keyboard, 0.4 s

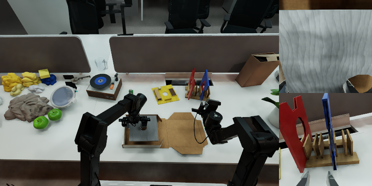R 381 717 536, 14 15 98, 97 17 -17, 21. L -39 752 398, 0 100 0, 100 0 0, 62. Camera 819, -1 75 66, 100 2 0

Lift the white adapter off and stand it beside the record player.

R> d10 f5 w20 e1 l4 x1 L> x40
